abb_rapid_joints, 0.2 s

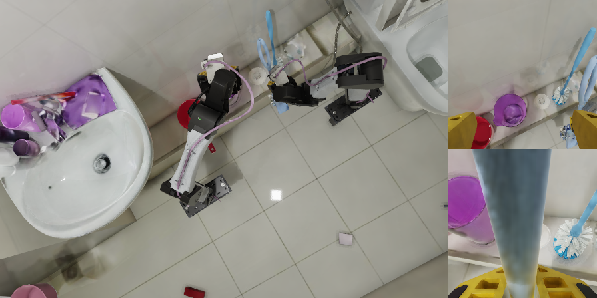R joints 59 92 22 21 34 38, 240 -133 274, 77 18 -62, 16 -98 -9, 13. L joints -58 94 112 -62 -25 -23, 277 33 617, 70 -33 -63, -42 -91 1, 72. Camera -105 62 1665, 16 8 -98, -53 -83 -16
T_ROB_R: MoveAbsJ [58.7,91.8,22.2,21.2,34.2,38.4], vmax, fine, tool0;
T_ROB_R: g_MoveTo 13.0;
T_ROB_L: MoveAbsJ [-58.2,94.3,112.1,-61.6,-25.0,-22.8], vmax, fine, tool0;
T_ROB_L: g_MoveTo 72.3;

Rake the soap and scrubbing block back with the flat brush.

T_ROB_R: MoveAbsJ [64.0,97.8,30.2,12.0,44.6,49.9], vmax, fine, tool0;
T_ROB_R: g_MoveTo 0.0;
T_ROB_L: MoveAbsJ [-60.3,100.0,113.9,-65.0,-27.1,-28.3], vmax, fine, tool0;
